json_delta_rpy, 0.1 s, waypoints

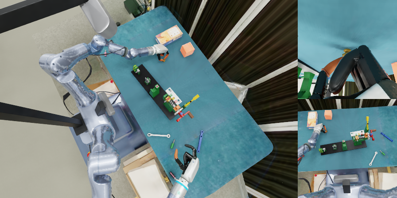R 302 -358 301, 10 100 0, 100 -10 0, 41, tips -39 90 119, -59 124 141, -43 77 79, -57 76 66, -73 78 56. L 576 205 19, 10 -66 -75, 98 19 -4, 8, tips 11 98 112, 34 113 138, 30 83 80, 44 81 69, 59 84 56. Camera 197 -224 1051, 12 20 -97, 87 -50 0

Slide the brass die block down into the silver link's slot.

{"right": {"position": {"x": 0.5, "y": 0.2, "z": -0.2}, "rotation": {"roll": -0.5, "pitch": 0.2, "yaw": 0.0}, "grip": 0.42, "thumb": {"thumb_x": 0.5, "thumb_y": 0.7, "thumb_z": -0.9}, "index": {"index_x": 0.1, "index_y": -1.7, "index_z": -0.3}}, "left": {"position": {"x": -1.7, "y": -1.8, "z": 8.9}, "rotation": {"roll": -0.4, "pitch": -0.1, "yaw": -0.2}, "grip": 0.00, "thumb": {"thumb_x": 0.0, "thumb_y": -0.1, "thumb_z": 0.1}}}
